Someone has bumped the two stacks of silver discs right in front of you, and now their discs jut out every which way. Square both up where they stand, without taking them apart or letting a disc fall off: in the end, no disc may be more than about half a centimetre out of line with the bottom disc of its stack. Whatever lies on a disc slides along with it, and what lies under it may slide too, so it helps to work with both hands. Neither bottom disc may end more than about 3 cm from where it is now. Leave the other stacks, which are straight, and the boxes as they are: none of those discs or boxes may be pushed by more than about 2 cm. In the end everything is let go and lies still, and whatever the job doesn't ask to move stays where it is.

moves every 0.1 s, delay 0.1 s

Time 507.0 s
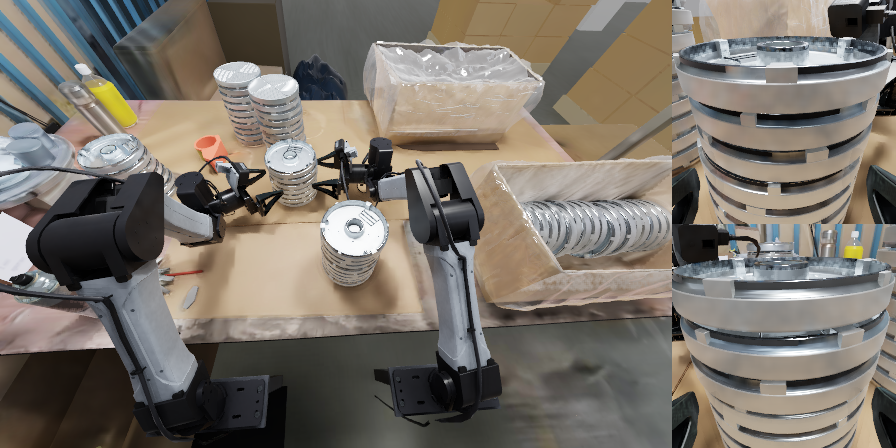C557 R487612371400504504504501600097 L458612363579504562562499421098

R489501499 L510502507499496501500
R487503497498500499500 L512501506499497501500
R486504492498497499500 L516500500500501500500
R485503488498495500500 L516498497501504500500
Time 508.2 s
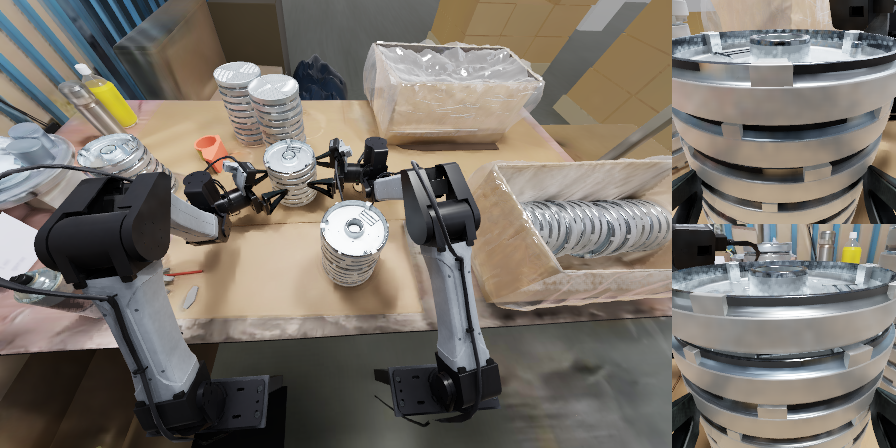C557 R484611372400504505505500600092 L461614364577506563563498423090

R489503481499491500491 L510497490501508499491
R494503488499494500500 L505498494500504500500
R505503495499497500500 L494498495500502500500
R515504503499500500500 L484498497501499500500
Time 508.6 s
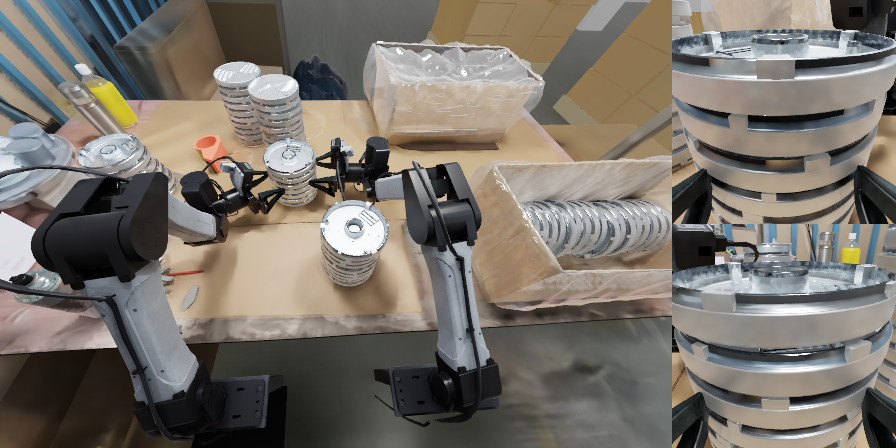C557 R485611372400504505505500600084 L460614364578506563563498422082

R518504502499500500514 L484498494501501499517
R518503500499498500515 L484498492501502499518
R520499498500498496508 L486496486498503502509
R520493496501498492500 L488496482495502505500
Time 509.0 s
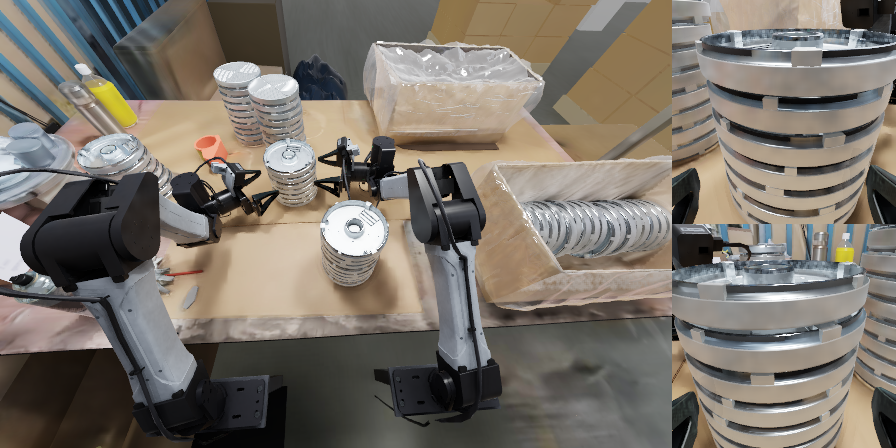C557 R490614373400507507507508599097 L454616363577508564564495423097

R521478496510498490500 L487487479497501509500
R522454501523497491500 L487473479503501512500
R518445506530497494500 L489472483507502511500
R513452507529498496500 L492478486508502509500
